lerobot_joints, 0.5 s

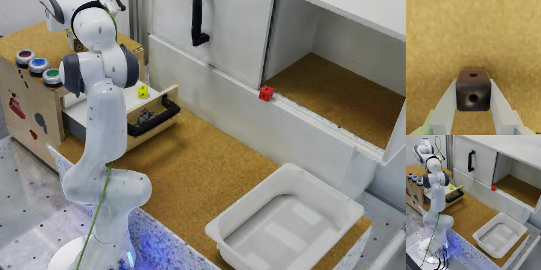R joints 38 19 26 -76 -7 91 26, 544 -332 245, 1 1 -100, -13 -99 -1, 34. Camera -865 636 1242, 49 -59 -64, -74 -67 5
{"j1.pos": 37.6, "j2.pos": 18.5, "j3.pos": 26.1, "j4.pos": -75.8, "j5.pos": -7.2, "j6.pos": 91.3, "j7.pos": 26.5, "grip.pos": 43}

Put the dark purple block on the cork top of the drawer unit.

{"j1.pos": 38.0, "j2.pos": 19.5, "j3.pos": 26.0, "j4.pos": -76.3, "j5.pos": -8.0, "j6.pos": 92.8, "j7.pos": 27.0, "grip.pos": 0}
